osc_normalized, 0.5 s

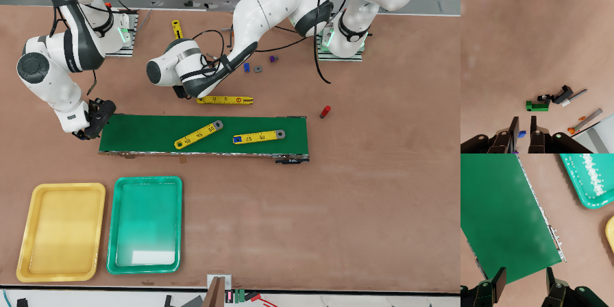R 489 -420 163, 0 1 -100, 90 -43 -1, 53. L 187 -56 58, -51 44 -73, -82 -49 28, 19. Camera 865 19 1036, -32 1 -95, -1 100 1

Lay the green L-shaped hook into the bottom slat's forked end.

[0.000, 0.000, 0.000, 0.000, 0.000, 0.000, -0.19, -0.042, 0.031, -0.058, 0.000, 0.000, 0.000, 0.57]
